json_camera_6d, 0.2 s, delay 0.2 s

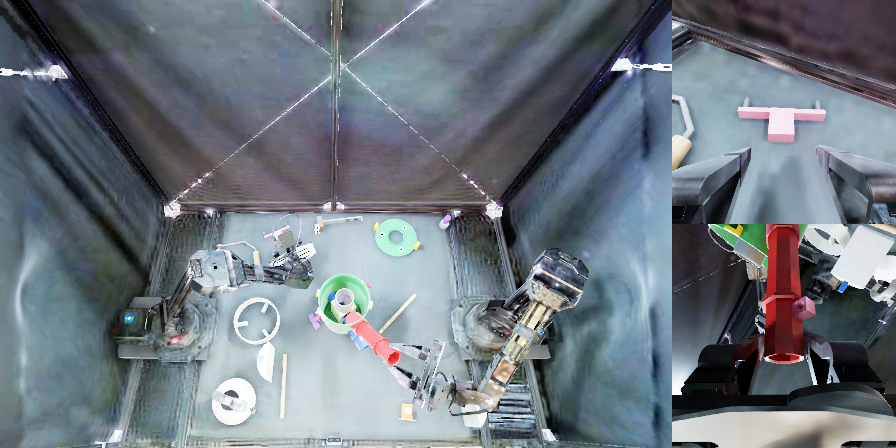R 130 310 892, -90 -32 31, -31 95 7, 36. L -176 68 1296, -39 -45 80, 89 -42 19, 49. Camera 1228, 1 -45 -89
{"right": {"position": [0.130, 0.310, 0.892], "rotation": [0.315, 0.038, 0.948, -0.314, 0.947, 0.066], "gripper": 0.036}, "left": {"position": [-0.176, 0.068, 1.296], "rotation": [-0.250, -0.785, -0.567, 0.885, -0.422, 0.195], "gripper": 0.049}}

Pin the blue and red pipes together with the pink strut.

{"right": {"position": [0.118, 0.304, 0.915], "rotation": [0.323, 0.041, 0.945, -0.326, 0.943, 0.070], "gripper": 0.000}, "left": {"position": [-0.181, 0.070, 1.302], "rotation": [-0.215, -0.791, -0.573, 0.890, -0.400, 0.218], "gripper": 0.050}}
